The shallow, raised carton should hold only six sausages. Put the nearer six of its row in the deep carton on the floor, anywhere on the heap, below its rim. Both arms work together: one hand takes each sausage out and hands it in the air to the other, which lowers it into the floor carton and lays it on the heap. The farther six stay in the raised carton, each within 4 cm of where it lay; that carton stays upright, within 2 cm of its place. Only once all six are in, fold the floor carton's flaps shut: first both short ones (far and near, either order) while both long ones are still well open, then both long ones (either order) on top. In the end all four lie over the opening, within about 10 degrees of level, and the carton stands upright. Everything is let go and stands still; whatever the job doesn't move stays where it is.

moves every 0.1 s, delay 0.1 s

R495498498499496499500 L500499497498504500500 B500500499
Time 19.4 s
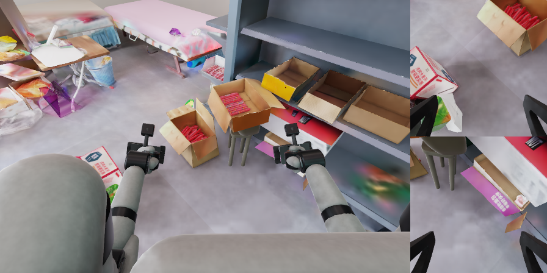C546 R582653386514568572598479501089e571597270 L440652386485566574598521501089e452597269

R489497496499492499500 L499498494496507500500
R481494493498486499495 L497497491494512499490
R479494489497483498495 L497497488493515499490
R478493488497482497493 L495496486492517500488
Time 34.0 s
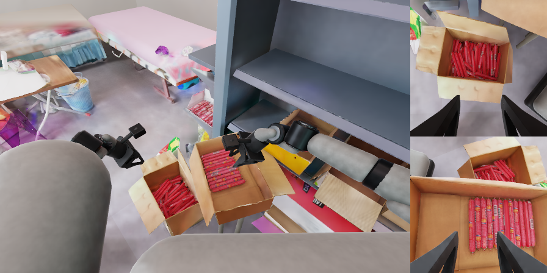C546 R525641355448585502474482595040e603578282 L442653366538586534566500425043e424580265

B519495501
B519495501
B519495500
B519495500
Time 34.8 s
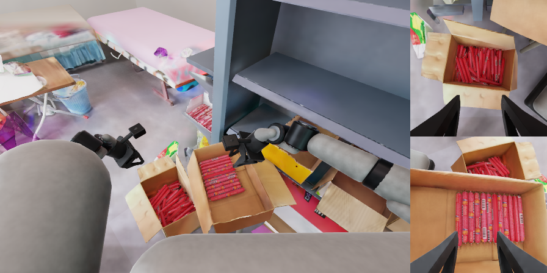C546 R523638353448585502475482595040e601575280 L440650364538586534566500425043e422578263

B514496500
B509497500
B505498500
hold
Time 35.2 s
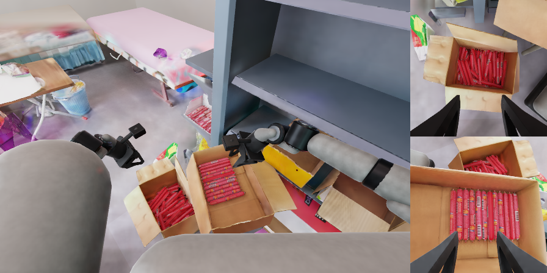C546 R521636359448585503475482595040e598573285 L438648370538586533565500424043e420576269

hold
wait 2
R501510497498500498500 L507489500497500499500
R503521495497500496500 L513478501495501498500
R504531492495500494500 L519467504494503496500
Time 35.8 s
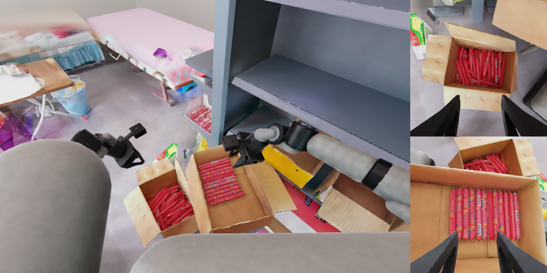C546 R523640355449586502475483595040e599575281 L441649366539587531564498424043e421577267

R504534491494501494500 L518464505493503496500
R503533491495501494500 L517467503493502497500
R504534489495501493500 L515472502495502497500
R504536489494501493500 L513477501495502497500
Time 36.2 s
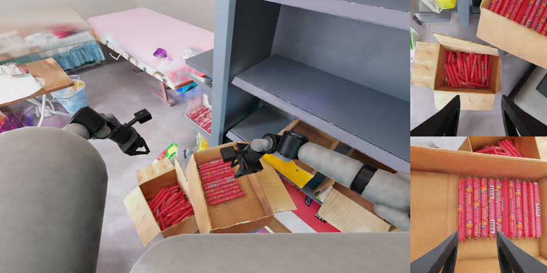C546 R525653352457590497475491596040e595578282 L448636368544587521561488422043e420571272

R504535490494501493500 L511482499495501498500
R503533490495501494500 L507488500497500499500
R501527491496501495500 L504495500
R501524493496501496500 L503500498
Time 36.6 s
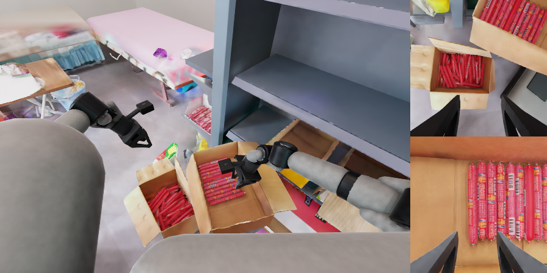C546 R527666349466594492476500597040e590582284 L451630368546587517560484421043e420568275

R501520494496500496500 L503502497
R500514495497500497500 L502501498
R499510495 L502501498
R500509496499500499500 L502501498
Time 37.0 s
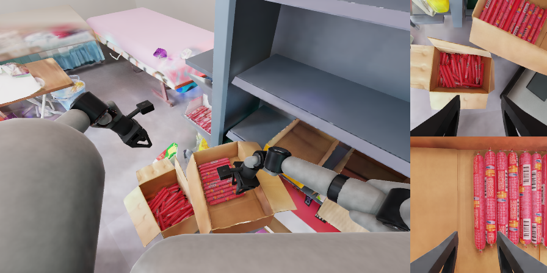C546 R528672348470595488477505597040e587584285 L451630368546587517560484422043e420568275

R501511496498500498500
R501510496
R499508496499500499500
R500509496499500498500
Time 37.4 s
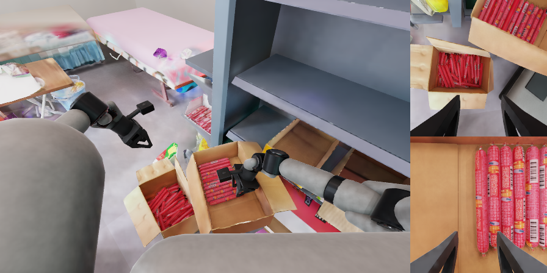C546 R529675347472595487478507597040e585585285 L451630368546587517560483422043e420568275

R500509496
R499505497
R499503498
R499502499
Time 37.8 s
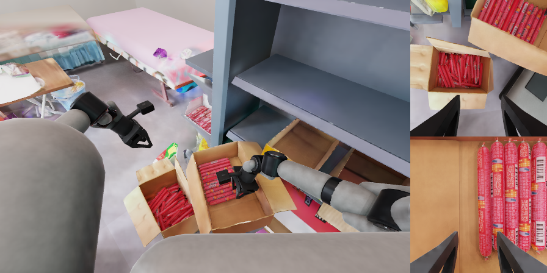C546 R529677346473595486478508597040e584585285 L451630368546587517560483422043e420568275

R500502499
R500502499
R500502499
R499501498
hold
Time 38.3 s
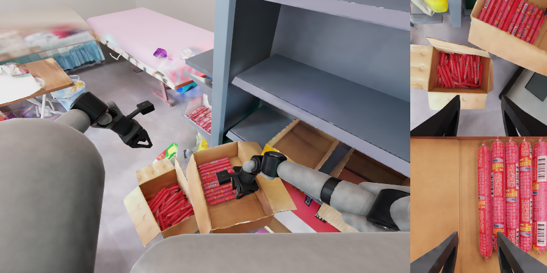C546 R529678346474595486478508597040e584585285 L451630368546587517560483422043e420568275

hold
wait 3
R502503500
R502506499499499500500
R502506500
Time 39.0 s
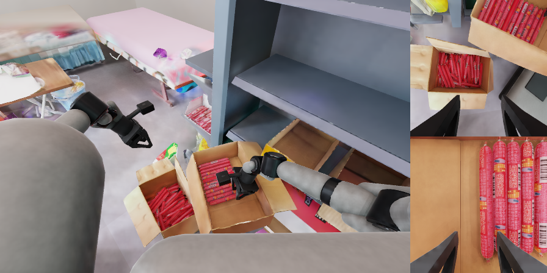C546 R529679345474595485477509597040e584585285 L451630368546587517560483422043e420568275

R502506500500499500500
R502505501501498500500
R502506501
R501506502
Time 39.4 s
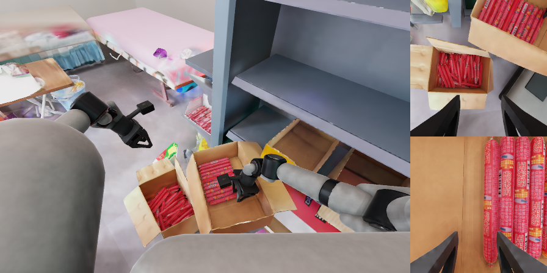C546 R530681344475595484475509596040e582586285 L451630368546587517560483422043e420568275

R500505502
R499504502
R500505501
R500505501
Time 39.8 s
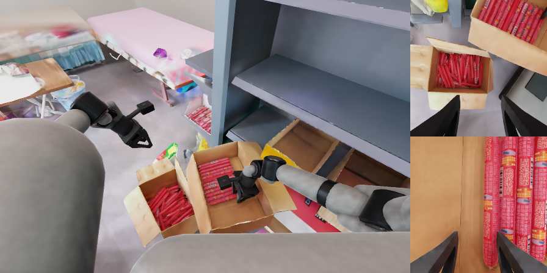C546 R530683345475595484474509596040e581587286 L451630368546587517560483422043e420568275

R501506500
R500500500
R500500500
hold
